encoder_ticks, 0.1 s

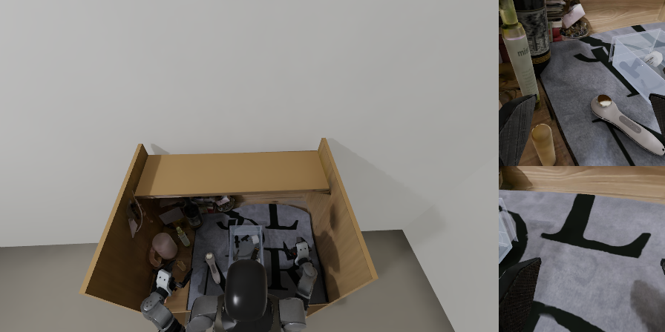R joints -3 -3 -27 -26 -3 35 43, 309 -199 99, 92 26 -28, 27 -96 -2, 82. L joints 17 18 74 -38 -21 46 -84, 161 276 176, 88 -38 -27, -38 -92 6, 82. Camera -92 -8 1129, 64 2 -77, 3 -100 0
2012,2012,1743,1753,2017,2441,2535,82,2237,2257,2886,1616,1809,2573,1092,82

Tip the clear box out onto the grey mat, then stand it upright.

1993,2010,1779,1737,2055,2450,2465,82,2237,2257,2886,1616,1809,2573,1092,82
